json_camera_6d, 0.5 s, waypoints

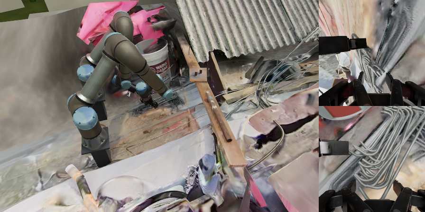R -69 2 1495, 18 42 89, 89 31 -33, 82. L -99 -88 1545, 88 45 13, -21 12 97, 52. Camera 1032, 0 -70 -72
{"right": {"position": [-0.069, 0.002, 1.495], "rotation": [0.414, -0.852, 0.320, 0.892, 0.309, -0.331], "gripper": 0.082}, "left": {"position": [-0.099, -0.088, 1.545], "rotation": [-0.421, 0.884, -0.204, -0.211, 0.123, 0.970], "gripper": 0.052}}

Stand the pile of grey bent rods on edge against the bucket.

{"right": {"position": [-0.065, 0.001, 1.492], "rotation": [0.406, -0.855, 0.323, 0.896, 0.303, -0.325], "gripper": 0.045}, "left": {"position": [-0.094, -0.084, 1.545], "rotation": [-0.422, 0.883, -0.204, -0.215, 0.121, 0.969], "gripper": 0.053}}
